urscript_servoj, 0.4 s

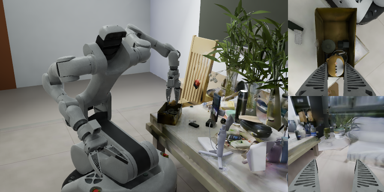R joints -126 9 8 -163 2 -18 10, 336 -267 174, 93 -2 -38, -2 -100 0, 119. L joints 158 16 -72 -115 5 -22 -60, -124 602 97, 1 0 -100, -88 -47 0, 51. Base. Camera 1150 -855 846, -69 64 -34, 68 73 0
servoj([-2.2044, 0.1579, 0.1369, -2.8370, 0.0313, -0.3146, 0.1819]) # right
rq_move(2) # right
servoj([2.7508, 0.2714, -1.2548, -2.0121, 0.0936, -0.3892, -1.0434]) # left
rq_move(146) # left
set_base([0.000, 0.000, 0.0000])

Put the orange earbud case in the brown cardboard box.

servoj([2.7211, 0.2776, -1.2106, -1.9884, 0.1392, -0.3914, -1.0168]) # left
rq_move(157) # left
set_base([0.000, 0.000, -0.0003])
